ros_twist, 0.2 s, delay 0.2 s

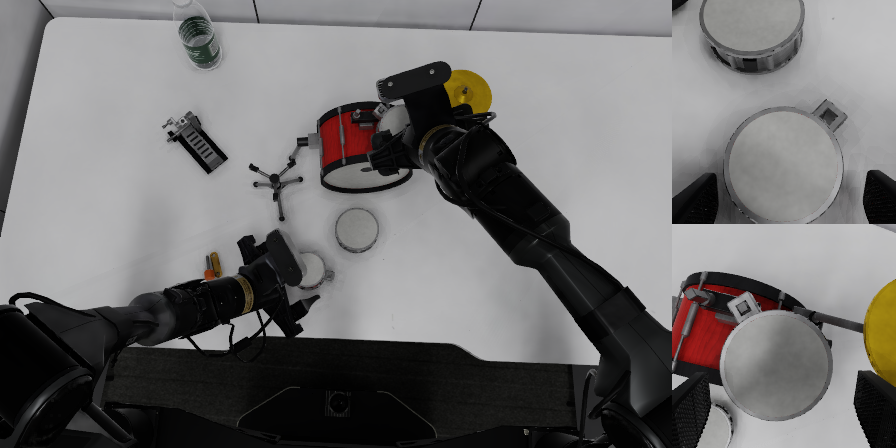R 407 -66 223, 54 15 -83, 37 -93 7, 76. L 239 85 31, 34 -52 -78, -84 -55 0, 75. Camera 100 16 864, 27 2 -96, 6 -100 0

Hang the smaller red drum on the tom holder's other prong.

right_twist: {linear: {x: 0.000, y: -0.001, z: 0.002}, angular: {x: 0.00, y: 0.00, z: 0.00}}
right_gripper: {position: 0.075}
left_twist: {linear: {x: 0.008, y: -0.016, z: -0.023}, angular: {x: 0.00, y: 0.00, z: 0.00}}
left_gripper: {position: 0.075}
